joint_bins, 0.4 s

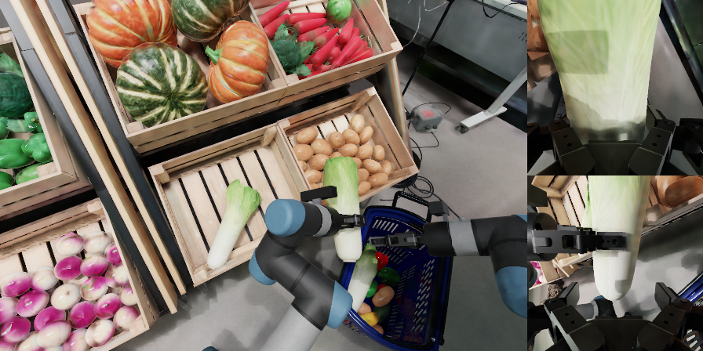R joints -200 -98 64 -41 -41 -46, 415 -58 639, 9 77 -63, 37 -61 -70, 85. L joints -212 -101 86 -119 -112 -42, 472 6 608, 35 -65 -67, -11 -74 66, 68. Camera 128 195 1267, 59 9 -81, 14 -99 -1

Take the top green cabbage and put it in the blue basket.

150 120 161 77 132 165 255 128 128 128 128 128 128 84
